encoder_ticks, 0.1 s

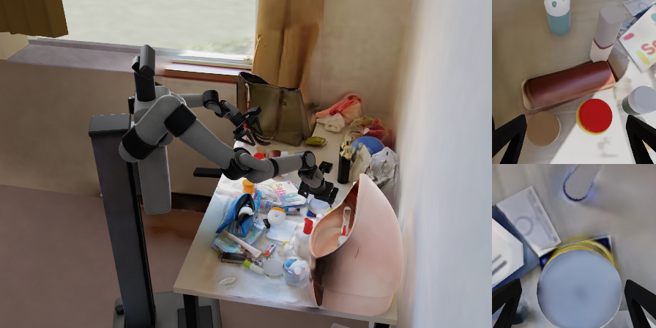R joints -45 7 -48 -56 15 45 -34, 573 -14 59, 22 36 -91, 83 -56 -1, 89. L joints 42 62 46 -133 43 38 -35, 392 347 118, 65 -37 -66, -49 -87 0, 87. Camera 97 -1530 1287, 11 82 -56, 99 -13 0
1533,2129,1499,1409,2222,2559,1666,89,2530,2749,2576,539,2542,2482,1648,87

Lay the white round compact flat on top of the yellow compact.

1522,2146,1491,1384,2237,2582,1674,90,2530,2749,2576,539,2542,2482,1648,88
